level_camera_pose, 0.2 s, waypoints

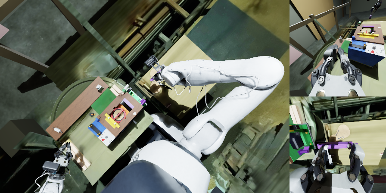R 90 888 239, -24 93 28, 73 -2 69, 81. L -425 832 -180, 23 9 97, 95 17 -25, 0. Camera 1132, 0 99 10, 100 0 0
R522722310476593528573498569081 L394708205523509597595517475000

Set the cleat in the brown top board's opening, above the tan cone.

R516719303474593525567498574040
